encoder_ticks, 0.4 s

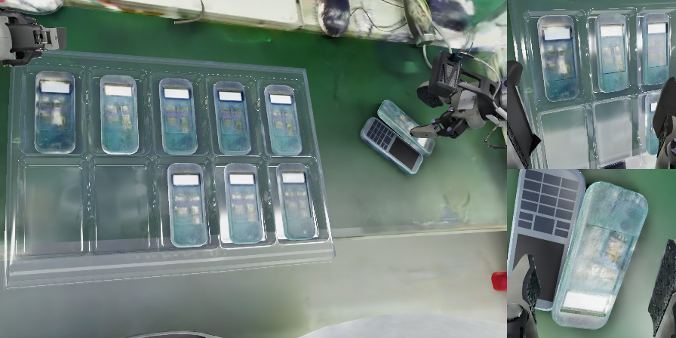R joints 34 -50 -90 -74 -13 -37 -19, 454 -385 63, 21 43 -88, 90 -43 0, 75. L joints 68 -43 -81 -118 21 30 -71, 452 242 209, 52 -35 -78, -5 -92 38, 76. Camera 146 190 704, 29 -35 -89, -11 -94 33
2430,1476,1023,1211,1900,1625,1826,75,2819,1561,1121,710,2286,2390,1235,76

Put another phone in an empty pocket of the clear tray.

2391,1416,1017,1282,2063,1525,1963,65,2819,1561,1121,710,2286,2390,1235,76
